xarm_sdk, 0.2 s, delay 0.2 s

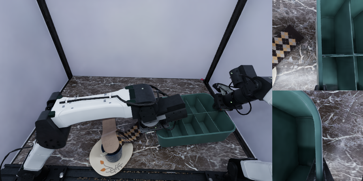R 256 -368 188, 44 11 -89, 7 -99 -9, 5. L 149 -73 193, 49 -19 -85, 10 -96 28, 6. Camera -171 -2 642, 76 2 -65, 3 -100 1
right.set_servo_cartesian([256.3, -367.9, 187.7, -174.5, -26.7, 1.3])
right.set_gripper_position(44)
left.set_servo_cartesian([148.8, -72.6, 192.9, 162.0, -26.5, 14.4])
left.set_gripper_position(55)

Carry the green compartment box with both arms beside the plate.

right.set_servo_cartesian([230.9, -359.3, 176.6, -173.6, -24.0, -0.5])
right.set_gripper_position(0)
left.set_servo_cartesian([127.1, -60.6, 194.2, 165.6, -28.4, 9.7])
left.set_gripper_position(0)
